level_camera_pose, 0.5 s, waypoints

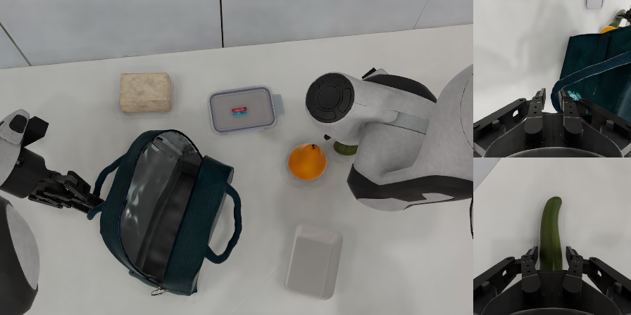R 246 976 423, 37 90 24, 55 -1 -83, 48. L -254 939 273, 68 70 -20, 72 -70 -2, 24. Camera 1017, 0 93 36, 100 0 0
R561744356537590524555499417048 L436735318568570480572430498024

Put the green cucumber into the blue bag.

R560746357535591523555500417000 L436735318568571480572430497024
